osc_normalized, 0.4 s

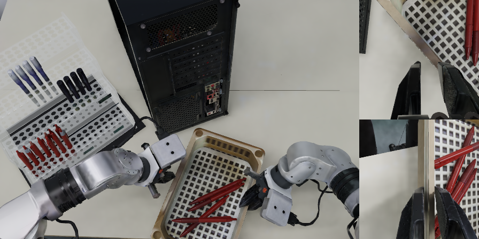R 213 -76 76, -33 56 -76, 29 82 49, 9. L 270 90 120, 26 -42 -87, -86 -50 -1, 18. Camera 20 3 868, 45 8 -89, 5 -100 -7

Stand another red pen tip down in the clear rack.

[0.000, 0.000, 0.000, 0.000, 0.000, 0.000, 1.00, -0.308, -0.354, -0.066, 0.383, 0.379, -0.471, 0.57]
